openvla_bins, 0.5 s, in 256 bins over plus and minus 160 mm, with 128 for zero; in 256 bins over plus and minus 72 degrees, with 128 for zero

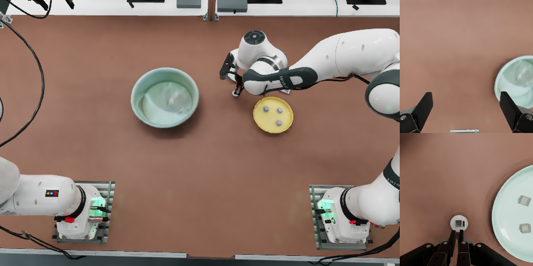R 186 -197 1122, 1 34 94, 39 -87 31, 10. L -475 -425 813, 6 31 95, 100 -2 -5, 89. Camera 1038, -1 -33 -94

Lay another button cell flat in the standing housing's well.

128 128 128 128 128 128 1 128 128 128 128 128 128 255
